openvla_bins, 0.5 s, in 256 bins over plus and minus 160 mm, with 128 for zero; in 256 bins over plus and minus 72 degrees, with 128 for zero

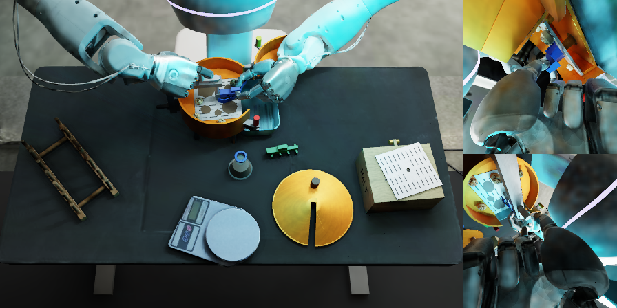R -81 -201 1182, 30 -10 95, -79 -58 19, 29, tips -48 -77 199, -44 -116 199, -24 -78 97, -3 -79 92, 16 -86 82. L 13 -171 1291, -94 23 26, 10 90 -44, 9, tips -40 88 190, -40 106 190, -24 80 99, -4 81 93, 15 86 83. Camera 1223, 0 -43 -91

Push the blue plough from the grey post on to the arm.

131 130 141 129 129 128 87 128 128 128 128 128 128 128 128 128 128 128 128 128 128 128 129 128 128 128 128 128 74 125 123 131 126 134 131 128 128 128 128 128 128 128 128 128
